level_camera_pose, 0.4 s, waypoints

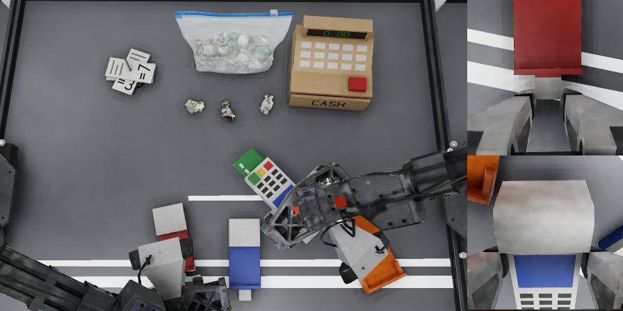R 97 778 136, -12 98 14, -73 1 -68, 55. L -94 805 11, -9 93 35, 98 1 22, 20. Camera 826, -1 96 28, 100 1 0
R524695284488598514427501432055 L476701253491593535598501522020

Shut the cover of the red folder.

R523693284486598515428500430014 L477701253492593536598500521040
